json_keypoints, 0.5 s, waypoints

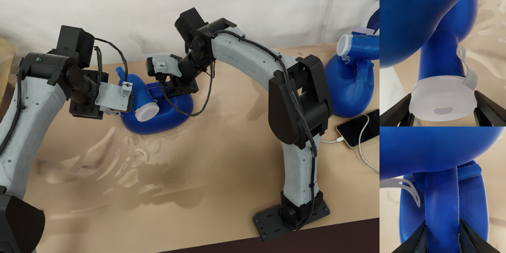R 414 -106 116, 5 65 -76, 99 -10 -2, 31. L 420 62 159, 27 -17 -95, -84 44 -32, 62. Camera 3 1 803, 38 -17 -91, -36 -93 3
{"right": {"points": [407.7, -183.4, 207.8, 388.5, -103.2, 116.9, 439.5, -108.3, 116.1]}, "left": {"points": [387.5, 82.2, 272.3, 385.7, 79.6, 145.6, 454.5, 44.0, 171.7]}}

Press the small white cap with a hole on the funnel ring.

{"right": {"points": [407.2, -181.8, 206.1, 403.5, -102.7, 115.3, 423.4, -104.5, 115.2]}, "left": {"points": [401.2, 91.4, 253.4, 408.6, 70.5, 133.7, 443.3, 52.8, 146.0]}}
